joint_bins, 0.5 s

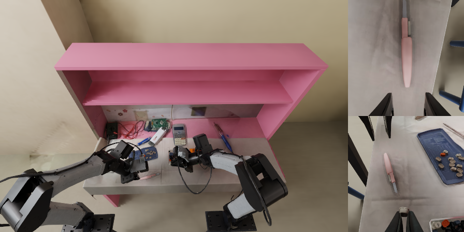R joints 23 87 36 -3 -51 -47, 236 -64 93, 3 86 -51, 100 -4 -1, 7. L joints -34 80 40 -33 17 40, 197 115 58, 8 -41 -91, -97 -22 2, 29. Camera -127 -44 873, 65 -3 -76, -3 -100 2

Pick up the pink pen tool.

128 128 128 128 128 128 10 123 136 128 137 126 124 74
